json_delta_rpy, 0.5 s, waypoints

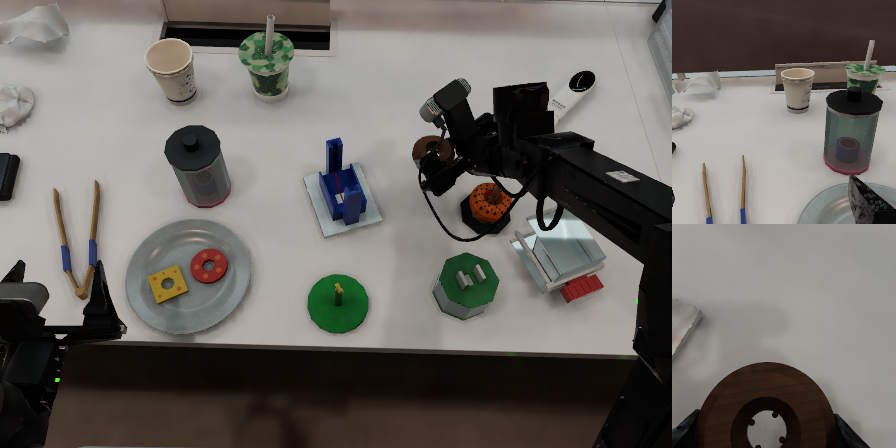R 481 -165 79, 53 45 -72, 64 -77 0, 64. L 245 307 163, 100 2 -4, 2 -100 -1, 88. Camera 8 -6 737, 47 -1 -88, 1 -100 2

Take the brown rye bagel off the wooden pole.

{"right": {"position": {"x": 15.7, "y": 16.6, "z": -23.1}, "rotation": {"roll": -0.1, "pitch": -1.2, "yaw": 0.4}, "grip": 0.67}, "left": {"position": {"x": 0.0, "y": 0.1, "z": 0.2}}}
